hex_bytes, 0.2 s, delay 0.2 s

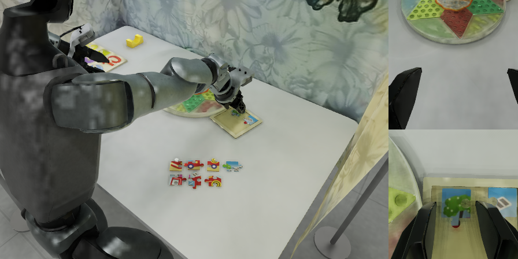R 125 556 665, 43 83 35, 63 0 -78, 35. L -242 452 707, 79 58 19, 25 -1 -97, 81. Camera 579, 0 70 72, 100 0 0

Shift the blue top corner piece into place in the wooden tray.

81185F80E80C80480EFFF800800800800800800004
